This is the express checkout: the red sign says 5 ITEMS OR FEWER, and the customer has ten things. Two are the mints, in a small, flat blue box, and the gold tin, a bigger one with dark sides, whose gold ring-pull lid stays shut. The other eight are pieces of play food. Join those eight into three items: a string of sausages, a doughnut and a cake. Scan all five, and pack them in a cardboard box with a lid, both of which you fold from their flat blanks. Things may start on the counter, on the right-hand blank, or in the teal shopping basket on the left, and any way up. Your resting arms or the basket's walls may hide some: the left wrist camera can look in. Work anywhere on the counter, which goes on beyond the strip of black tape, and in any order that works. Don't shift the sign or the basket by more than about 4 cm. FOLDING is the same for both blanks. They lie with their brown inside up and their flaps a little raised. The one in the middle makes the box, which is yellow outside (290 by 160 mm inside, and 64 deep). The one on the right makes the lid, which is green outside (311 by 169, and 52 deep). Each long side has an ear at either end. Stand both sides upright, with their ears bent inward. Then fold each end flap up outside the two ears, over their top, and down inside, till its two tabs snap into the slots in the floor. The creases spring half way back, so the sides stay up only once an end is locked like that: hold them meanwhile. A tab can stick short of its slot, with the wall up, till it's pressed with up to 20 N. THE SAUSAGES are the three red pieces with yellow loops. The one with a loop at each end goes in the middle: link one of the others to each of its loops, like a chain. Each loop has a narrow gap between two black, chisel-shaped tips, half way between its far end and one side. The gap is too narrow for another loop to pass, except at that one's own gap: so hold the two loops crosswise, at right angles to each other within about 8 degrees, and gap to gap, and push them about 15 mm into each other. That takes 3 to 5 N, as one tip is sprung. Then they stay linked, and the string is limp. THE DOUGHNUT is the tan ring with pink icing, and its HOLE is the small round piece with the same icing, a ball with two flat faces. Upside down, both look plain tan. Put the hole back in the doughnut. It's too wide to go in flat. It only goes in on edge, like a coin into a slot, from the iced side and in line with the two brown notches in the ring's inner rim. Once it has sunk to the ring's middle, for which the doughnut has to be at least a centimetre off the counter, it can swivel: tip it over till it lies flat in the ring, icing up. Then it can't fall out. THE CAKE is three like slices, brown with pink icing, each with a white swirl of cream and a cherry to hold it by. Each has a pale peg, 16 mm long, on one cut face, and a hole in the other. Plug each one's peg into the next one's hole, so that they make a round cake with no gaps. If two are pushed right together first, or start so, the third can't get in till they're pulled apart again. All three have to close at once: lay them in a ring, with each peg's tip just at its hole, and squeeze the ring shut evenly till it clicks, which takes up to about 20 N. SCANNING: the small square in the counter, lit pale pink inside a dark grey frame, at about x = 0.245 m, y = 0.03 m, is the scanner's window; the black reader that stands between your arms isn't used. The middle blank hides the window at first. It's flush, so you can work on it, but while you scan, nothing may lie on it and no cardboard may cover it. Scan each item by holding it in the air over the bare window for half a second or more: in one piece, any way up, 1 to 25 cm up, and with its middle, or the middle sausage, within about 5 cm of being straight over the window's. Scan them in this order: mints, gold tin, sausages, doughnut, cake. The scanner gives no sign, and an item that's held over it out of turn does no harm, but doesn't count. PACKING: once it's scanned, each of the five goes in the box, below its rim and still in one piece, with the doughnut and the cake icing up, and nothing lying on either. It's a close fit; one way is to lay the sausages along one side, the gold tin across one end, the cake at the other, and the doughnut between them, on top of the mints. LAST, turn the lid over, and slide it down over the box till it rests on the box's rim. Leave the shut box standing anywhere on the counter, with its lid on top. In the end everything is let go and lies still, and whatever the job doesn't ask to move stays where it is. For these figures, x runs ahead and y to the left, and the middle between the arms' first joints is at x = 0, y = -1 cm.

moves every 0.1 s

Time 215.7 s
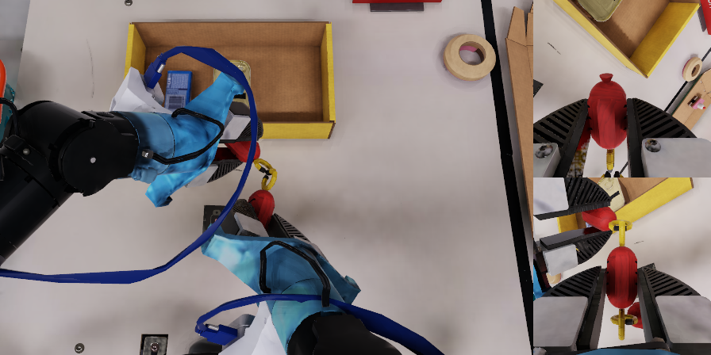C574 R495625277475575561583549474027 L493631299550581531557442558028

hold
hold
hold
hold
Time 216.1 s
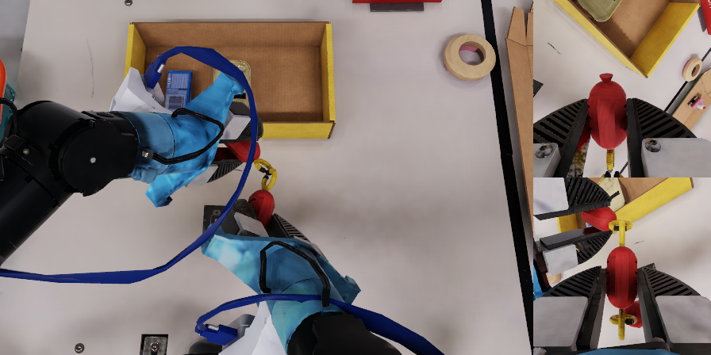C574 R495625276475575561583549474027 L493631299550581531557442558028

hold
hold
hold
hold
